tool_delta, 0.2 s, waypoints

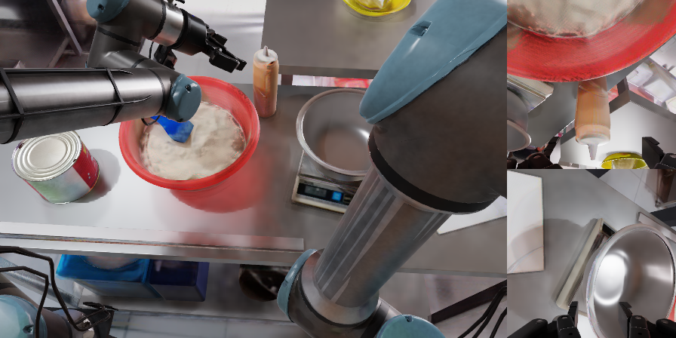R 347 562 520, -48 87 -8, -85 -49 -21, 48. L -49 553 653, 64 68 36, -50 1 87, 87. Camera 781, -1 85 53, 100 1 0

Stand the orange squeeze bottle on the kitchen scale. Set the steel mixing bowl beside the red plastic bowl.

R497496504499502500500 L501499511501500502500
